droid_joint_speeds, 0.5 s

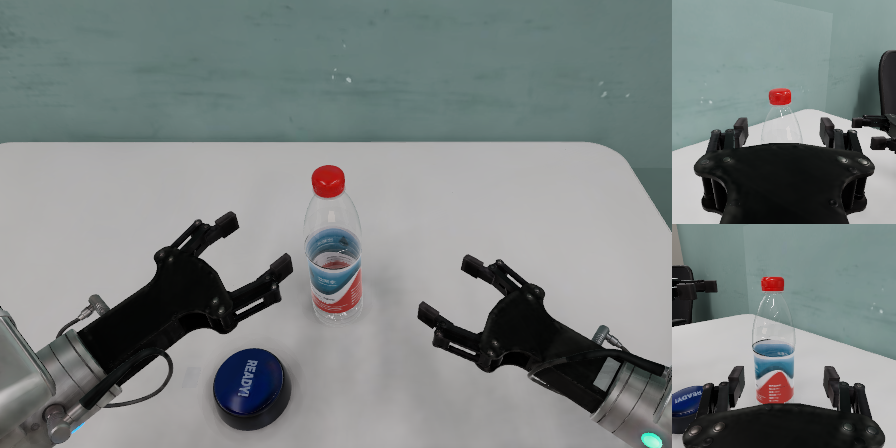R joints 54 67 -104 -111 52 -35 -15, 408 -83 154, 71 70 -4, 70 -71 -2, 66. L joints 15 30 8 -114 -14 -6 -27, 424 102 214, 70 -71 -1, -71 -70 0, 66. Camera 180 25 501, 68 0 -73, -4 -100 -4

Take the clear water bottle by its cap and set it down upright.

done
